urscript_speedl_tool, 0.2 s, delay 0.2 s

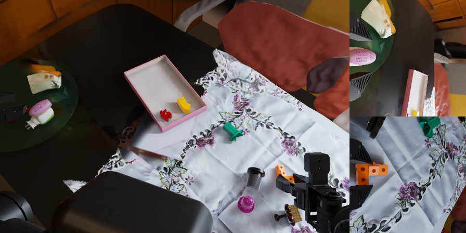R 347 855 334, -3 79 62, 100 0 5, 38. L -482 728 530, 55 53 65, 76 0 -65, 58. Camera 876, 0 83 55, 100 0 0

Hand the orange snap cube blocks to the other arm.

speedl(in_tool([0.060, 0.000, -0.108, 0.00, 0.00, -0.01]), a=5) # right
rq_move(255) # right
speedl(in_tool([0.031, 0.095, 0.050, -0.09, 0.01, 0.12]), a=5) # left
rq_move(154) # left
